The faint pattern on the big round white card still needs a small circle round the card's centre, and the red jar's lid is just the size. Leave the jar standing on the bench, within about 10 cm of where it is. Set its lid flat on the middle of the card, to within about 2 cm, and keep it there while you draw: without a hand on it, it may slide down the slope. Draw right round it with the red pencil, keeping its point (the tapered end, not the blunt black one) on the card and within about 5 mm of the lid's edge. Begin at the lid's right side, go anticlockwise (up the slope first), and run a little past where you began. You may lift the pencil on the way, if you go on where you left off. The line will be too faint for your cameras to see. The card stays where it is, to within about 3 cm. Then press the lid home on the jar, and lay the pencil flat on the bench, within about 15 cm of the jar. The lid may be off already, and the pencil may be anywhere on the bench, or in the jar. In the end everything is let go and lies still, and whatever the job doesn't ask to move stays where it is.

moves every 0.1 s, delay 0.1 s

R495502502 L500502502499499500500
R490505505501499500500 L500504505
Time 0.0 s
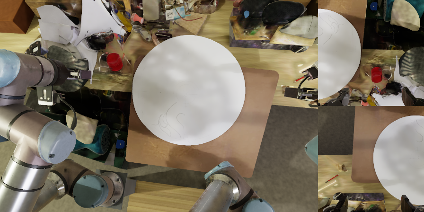C568 R599640315508587549401500516088 L416642341506588547401501511088

R485507507 L500506507498498499500
R482508508502499500500 L499507509497498499500
R480509509 L500507509497497499500
R479509509502499500500 L499507510497497499500
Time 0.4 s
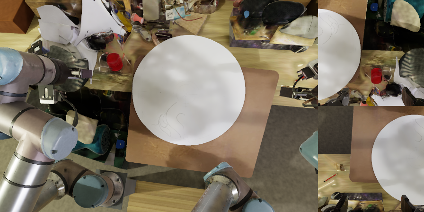C568 R595642317507586550401499515088 L416644342505589546400501509088

R479509509502498500500 L500507510497497499500
R479509509502498500500 L500507510497497499500
R479509509502498500500 L500507510497497499500
R479509510502498500500 L500507510496497499500
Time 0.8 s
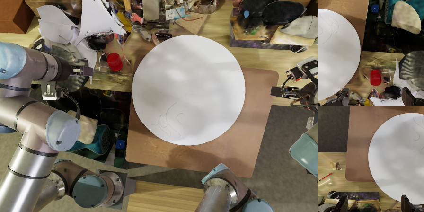C568 R590644319506585551401499514088 L416646344505590544400502507088

R479509510503499500500 L499507510496497499500
R479509510 L499507510496497499500
R479510510503499500500 L499507510496498499500
R479510509 L499507510497498499500
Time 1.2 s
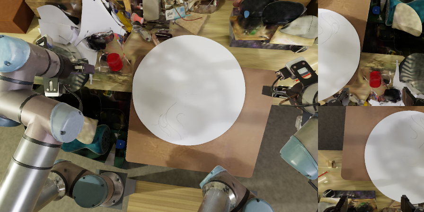C568 R586646321506585553401499513088 L416647346504591541400503505088

R479510509502498500500 L500508510497498498500
R479509509 L500507510497497498500
R479509509502498500500 L500507510497497499500
R479510510 L500507510497497499500
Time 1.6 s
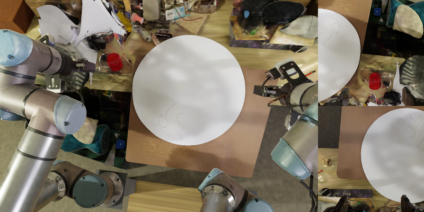C568 R581648323505584555401499512088 L416649349505592539400504503088

R479510510502498501500 L499507510497497499500
R479510510 L499507510497497499500
R479510510502498501500 L499507510497497499500
R479510510 L500507510497497499500
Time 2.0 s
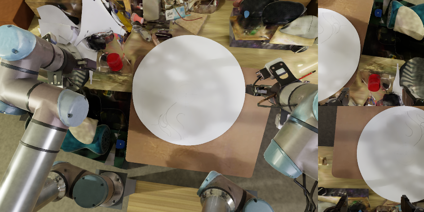C568 R576650326504583556401498510088 L416651351504593536400505500088

R479510510503499500500 L500508511497497499500
R479509509 L500507510497497499500
R479509509503499500500 L500507510497498499500
R479509509 L499507510496498499500
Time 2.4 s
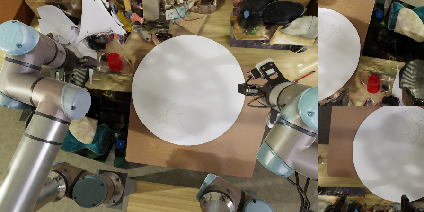C568 R571653328503582558400498509088 L416653353504594534400505498088

R479510509502498500500 L499507510496498498500
R479510510 L499508510496497498500
R479510510502498500500 L499508510496497499500
R479510510 L500508510497497499500
